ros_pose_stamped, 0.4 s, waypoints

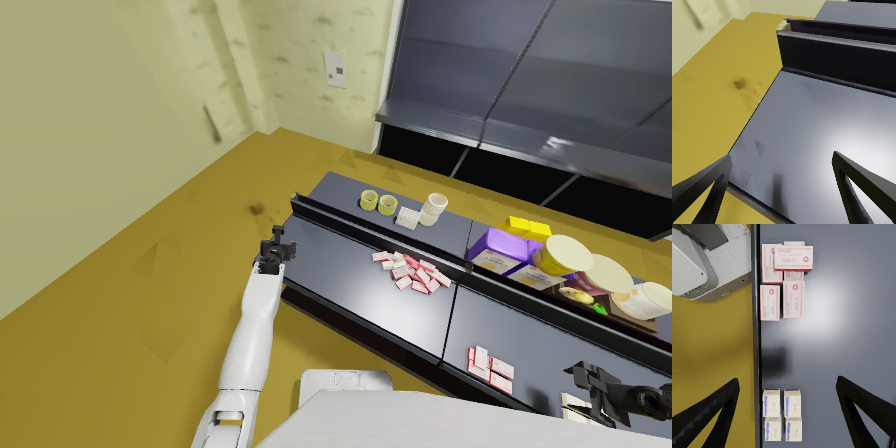R 139 -615 184, 12 24 -96, 91 -42 0, 85. L 605 295 177, 79 7 -61, -2 -99 -14, 89. Base. Camera 158 60 955, 58 1 -82, 2 -100 0
right_pose: {position: {x: 0.1392, y: -0.6147, z: 0.1842}, orientation: {x: -0.835, y: -0.532, z: -0.116, w: 0.073}}
right_gripper: {position: 0.0847}
left_pose: {position: {x: 0.6051, y: 0.2947, z: 0.1768}, orientation: {x: -0.897, y: 0.037, z: -0.436, w: 0.059}}
left_gripper: {position: 0.0888}
base: {forward: 0.0000, left: 0.0000, turn_left: 0.000}

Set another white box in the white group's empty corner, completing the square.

finished: true
